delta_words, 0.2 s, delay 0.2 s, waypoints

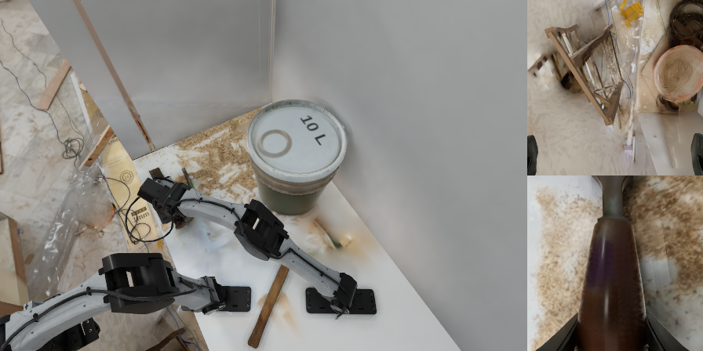R -294 956 434, -27 90 34, 86 6 51, 37. L -445 841 44, -5 99 11, 86 -2 50, 98. Camera 982, 0 86 51, 100 0 0

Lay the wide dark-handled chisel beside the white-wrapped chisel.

R right 10 down 13 away 2 tipaway 2 cw 3 tipright 3 close 37 L right 0 tipaway 0 open 1
